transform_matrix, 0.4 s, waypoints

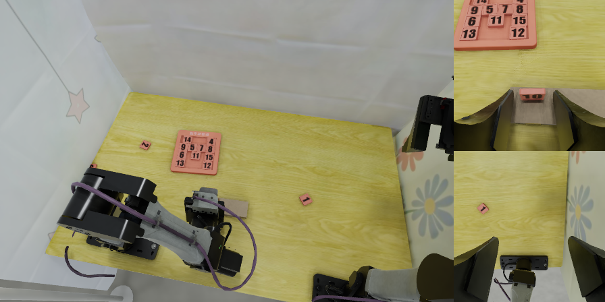R 276 -345 302, 46 2 -89, 1 -100 -2, 87. L 150 106 45, 95 11 -28, 11 -99 -1, 48. Camera -86 -3 781, 48 11 -87, 23 -97 0
right matrix: 0.889 0.009 0.457 0.276 -0.002 -1.000 0.025 -0.345 0.457 -0.023 -0.889 0.302; gripper: 0.087
left matrix: 0.276 0.113 0.954 0.150 0.018 -0.993 0.113 0.106 0.961 -0.014 -0.277 0.045; gripper: 0.048

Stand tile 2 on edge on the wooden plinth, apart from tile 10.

right matrix: 0.889 0.009 0.458 0.276 -0.002 -1.000 0.025 -0.345 0.458 -0.023 -0.889 0.302
left matrix: 0.346 0.106 0.932 0.151 0.164 -0.985 0.051 0.093 0.924 0.135 -0.358 0.099
